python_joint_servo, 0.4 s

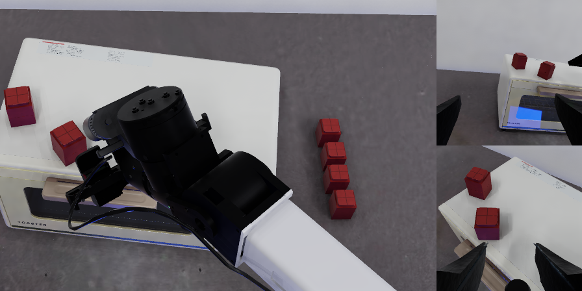R joints 40 107 106 -34 7 3, 430 33 271, 66 43 -61, 55 -84 0, 48. L joints 2 16 23 -7 14 -11, 244 265 273, 97 -23 -4, -22 -95 20, 93. Camera -2 -6 921, 55 -10 -83, -5 -99 9
right.servo_j([0.706, 1.860, 1.857, -0.601, 0.125, 0.060])
right.gripper.move(0.048)
left.servo_j([0.029, 0.285, 0.394, -0.126, 0.245, -0.194])
left.gripper.move(0.093)

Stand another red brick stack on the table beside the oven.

right.servo_j([0.740, 1.938, 1.969, -0.647, 0.146, 0.078])
